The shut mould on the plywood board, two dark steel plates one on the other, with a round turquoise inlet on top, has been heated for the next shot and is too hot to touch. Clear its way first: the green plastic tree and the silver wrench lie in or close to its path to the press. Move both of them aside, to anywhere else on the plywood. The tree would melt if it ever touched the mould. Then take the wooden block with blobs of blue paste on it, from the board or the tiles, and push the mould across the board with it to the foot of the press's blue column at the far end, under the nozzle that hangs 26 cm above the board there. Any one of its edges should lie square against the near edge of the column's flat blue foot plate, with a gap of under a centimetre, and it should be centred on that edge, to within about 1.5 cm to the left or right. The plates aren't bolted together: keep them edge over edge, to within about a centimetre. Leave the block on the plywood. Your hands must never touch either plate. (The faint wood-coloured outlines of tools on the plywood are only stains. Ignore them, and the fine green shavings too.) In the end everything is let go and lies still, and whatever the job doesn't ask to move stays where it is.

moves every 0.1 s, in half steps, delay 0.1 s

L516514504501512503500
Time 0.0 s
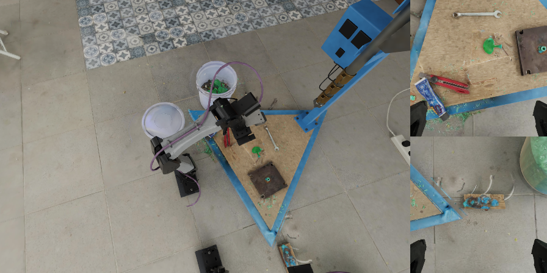C568 R583688205547587514527500404089 L543692337543589513530499405090

L532530511500524504500
L552548515501538507491
L564560518501548507491
L568560519502552505489
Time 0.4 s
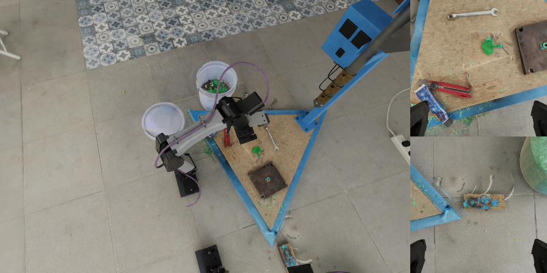C568 R583688205547587514527500404089 L547697338540591509520500402084

L570556518504556502494
L570554518504556500492
L570552518504558500494
L572548519505558498491
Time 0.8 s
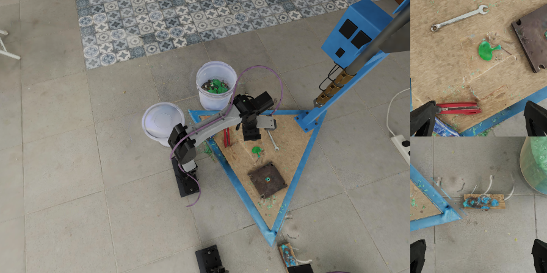C568 R583688205547587514527500404089 L558710341535594498492501400072

L575542522506558496494
L575538522506558496491
L574540520506558496494
L570542518506558496492
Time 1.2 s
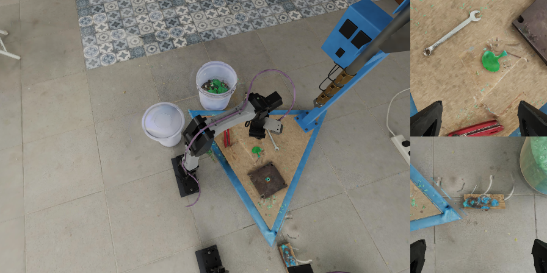C568 R583688205547587514527500404089 L568718345532594492469502405062

L568546513505560498494
L568548513505560498491
L567550510504560500494
L562554506502560501491
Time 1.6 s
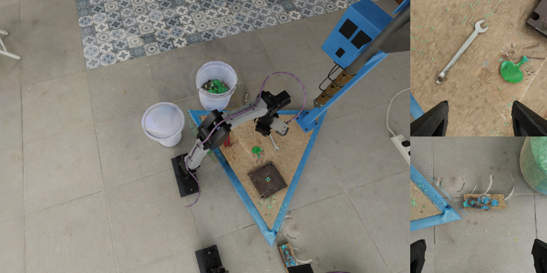C568 R583688205547587514527500404089 L579727351529595488445506416052

L561554504501560503494
L536536496498544504500
L530540495498542504494
L526542494498540506494
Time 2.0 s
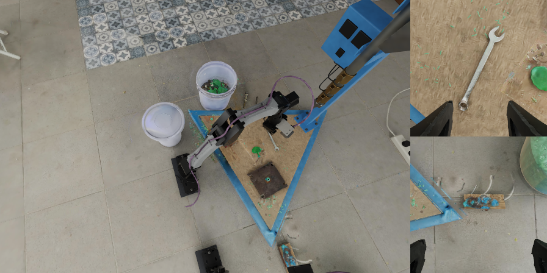C568 R583688205547587514527500404089 L590735354526596486427510433044

L534544497498538504500
L523554492498542506494
L508554486497542507494
L499540487497538507500
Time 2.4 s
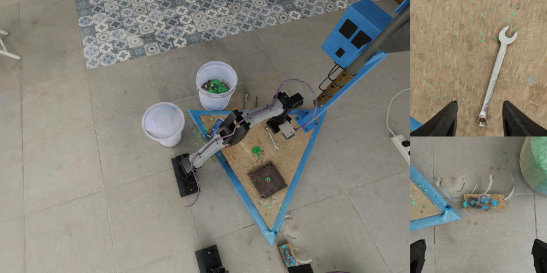C568 R583688205547587514527500404089 L597743356523596484415511449035

L495534487496528505500
L491530485495520507500
L489530485495516507500
L489534485493512506500
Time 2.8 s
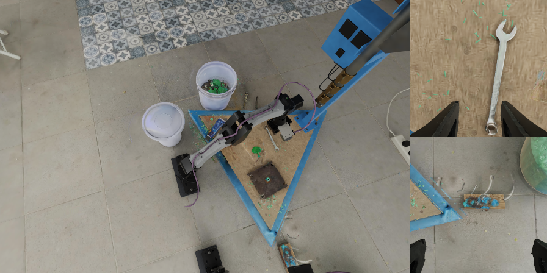C568 R583688205547587514527500404089 L597746356521596483410512458035

L489540485493510506500
L489542485492508508500
L493536486493508506500
L495528487494508504500
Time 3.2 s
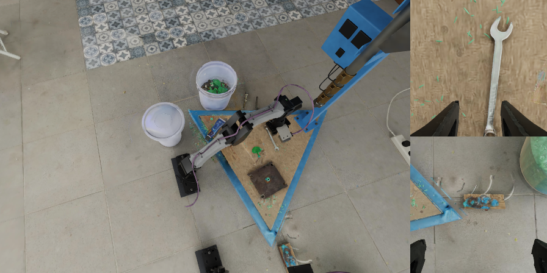C568 R583688205547587514527500404089 L597749356520596482408512462035

L493526486493506506500
L489526485492504508500
L489524485492504508500
L489524485492504508500
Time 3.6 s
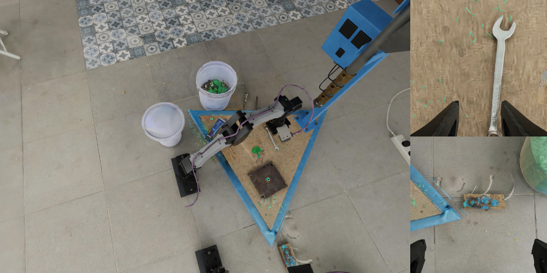C568 R583688205547587514527500404089 L597749356521596483408513463035

L489524485492504508500
L489524485492502508500
L489524485492502508500
L488522487492502508500
L490516487493502506500
L489514489493502506500
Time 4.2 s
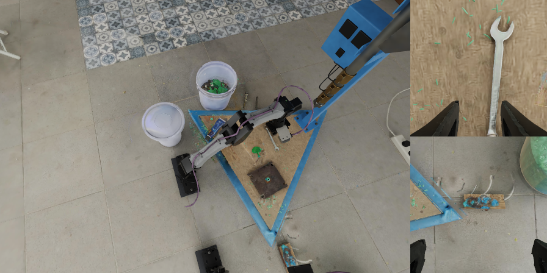C568 R583688205547587514527500404089 L597751356520596482408512463035

L491514490493502506500
L491514490493502506500
L491514490494502504500
L491510490494502504500
L491508490494502504500
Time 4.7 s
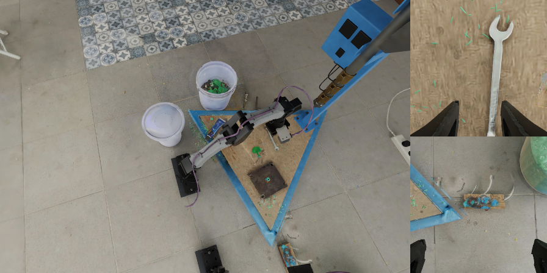C568 R583688205547587514527500404089 L597752355519596482408511463035

L493504491494500504500
L493504491494500504500
L493504491494500504500
L493504491494500504500
L493504491494500504500
L495504491
L497502492
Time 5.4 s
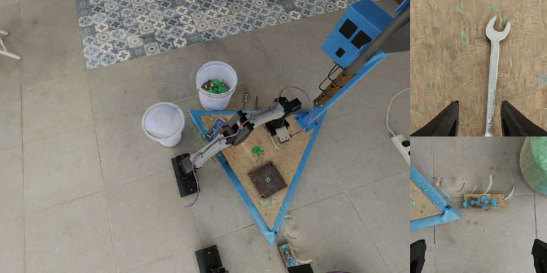C568 R583688205547587514527500404089 L596752355518597481407510464035

L500498496
L502496496
L502496496
L502496496
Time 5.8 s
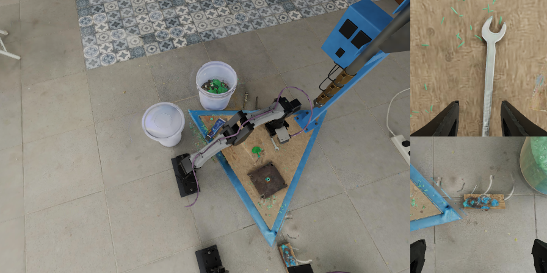C568 R583688205547587514527500404089 L596753354517596479407508463035

L502496496
L502496496
L502496496
L502496496
L501496498
L501496498
L498512499500500496500
L494526498
L494522500
L507502505505502489500
L520486510509502484500
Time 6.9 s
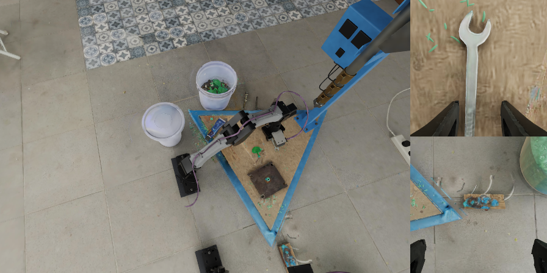C568 R583688205547587514527500404089 L593761353512596477407503463035

L514484508505502487500
L514490508505502489500
L514496508505500489500
L510502506506502492500
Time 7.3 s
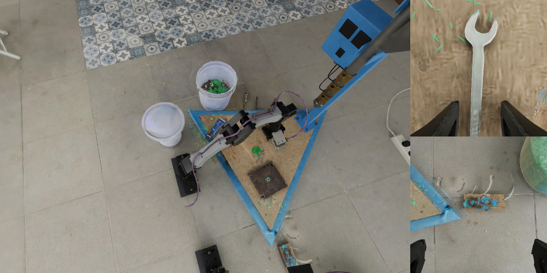C568 R583688205547587514527500404089 L594761353515596478407506464035

L507506505505500493500
L505510504
L503512503503500497500
L503512503
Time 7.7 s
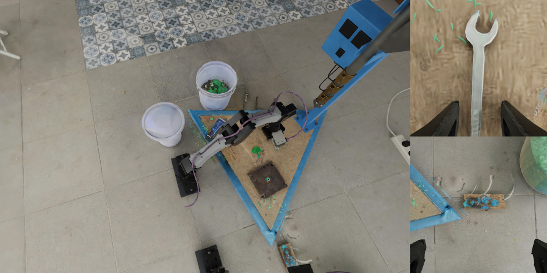C568 R583688205547587514527500404089 L594761353516596478407507464035

L502512505
L502512505
L502512505
L502512505
L502512505
L502512505
L502512505
L502512505
L502512505
L502512505
L502512505
L502512505
L504516506
L503520508
L504516506
L503512503
L503512503
L502512505
L502512505
L502512505
L502512505
L502512505
L502512505
L502512505
L502512505
L502512505
L503512503
L502512505
L502512505
L502514505
L503516503
L502516505503500499466
L502516505503500499466
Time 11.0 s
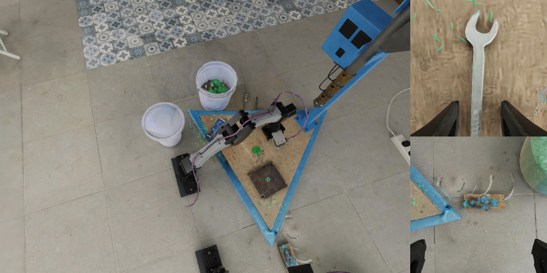C568 R583688205547587514527500404089 L594761353516596478407508464014

L502514505503500499486
L500514504502500501493
L500514504502500501493
L500514504502500501493
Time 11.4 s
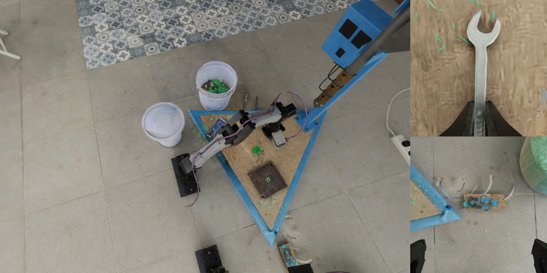C568 R583688205547587514527500404089 L594761353517596478407508464008

L511492509504500495493
L523472514506500490493
L526440515507488488493
L527412518507478488493
L505404519505464493493
L484402524504456495493
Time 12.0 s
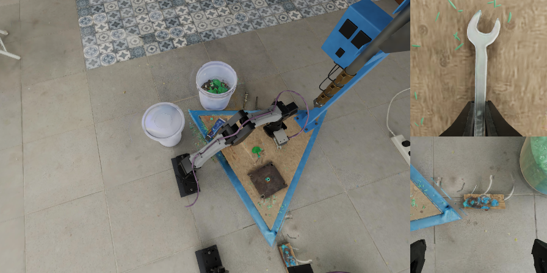C568 R583688205547587514527500404089 L597758355521596481410512457008

L451414534503452497493
L430426543503452497493
L438440550506458496493
L441452558509458495493
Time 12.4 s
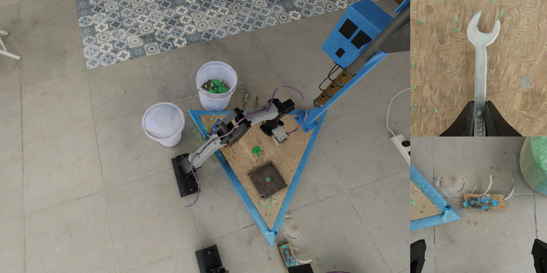C568 R583688205547587514527500404089 L589753356521596483419507442008

L442458556509458493493
L451460545508466492493
L449456550509464493493
L447454556510462491493
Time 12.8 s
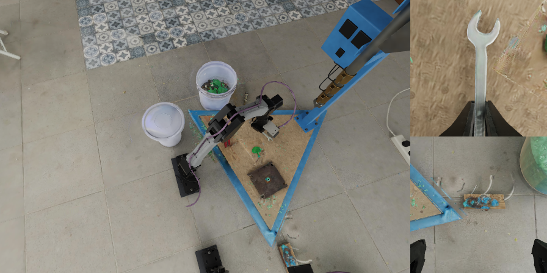C568 R583688205547587514527500404089 L577753363522597487433505426008

L447458550510466491493
L443466550509460493493
L449474550509460493493
L464474541509466493493
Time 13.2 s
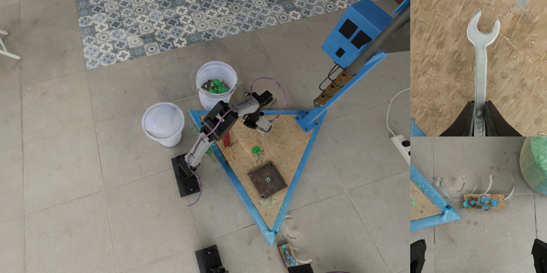C568 R583688205547587514527500404089 L567754368523597491447504415008

L482486534509468493493
L496494524509470493493
L503492519509474493493
L505490519509482493493
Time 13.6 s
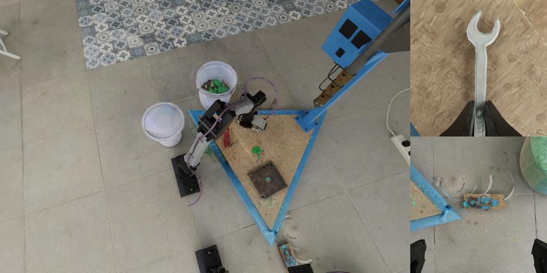C568 R583688205547587514527500404089 L563758370523597493458503409008

L509488521512488492493
L508490518511492494493
L505488515509494495493
L503488514509496495493
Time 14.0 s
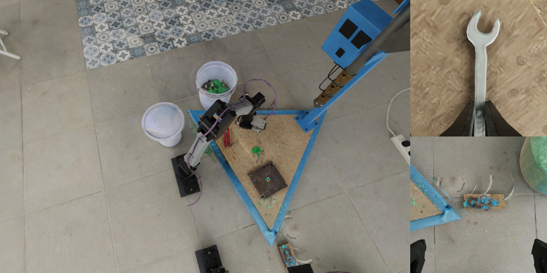C568 R583688205547587514527500404089 L564760371524597495463505407008

L504494512508496497493
L501498509506496496493
L502500512505496498493
L501500509505496498493
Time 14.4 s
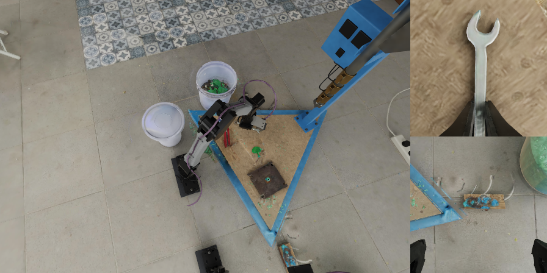C568 R583688205547587514527500404089 L564761371526597497463507407008

L499498508504496500525
L497498507504496500525
L495498507504498502518
L490500503
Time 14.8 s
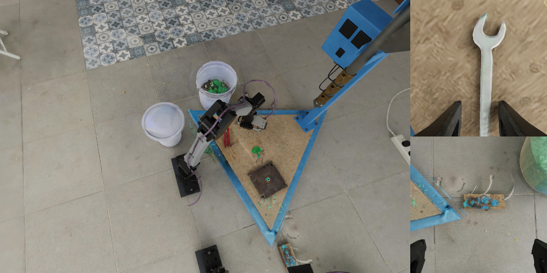C568 R583688205547587514527500404089 L565761372528596498463509407031

L489500500
L489500500
L489500500
L489500500
L489500500
L489500500
L491500501
L490500503
L491500501
L491500501
L493500501
L493500501
L491500501
L491500501
L491500501
L493500501
L501478509505498498500
L513454516509498493500
L515426517508510492500
L517396518506522492500
L521384507504536491500
L521388491501546492500
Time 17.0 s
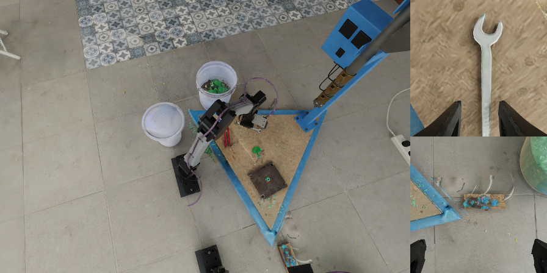C568 R583688205547587514527500404089 L566756374526597498459509409031

L514416450495550496511
L514436419492554499511
L513454427494542498506
L522454420495542496509
